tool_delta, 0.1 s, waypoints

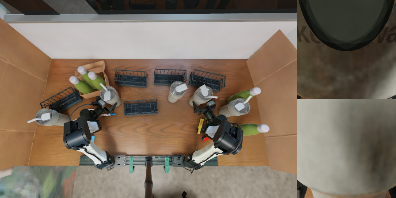R 344 878 241, -41 6 91, 91 0 41, 91. L -254 880 246, 66 7 74, 75 -1 -67, 91. Camera 981, 0 96 27, 100 0 0

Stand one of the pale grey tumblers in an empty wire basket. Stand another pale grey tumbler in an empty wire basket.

R500502501499500500461 L501500500500499500460
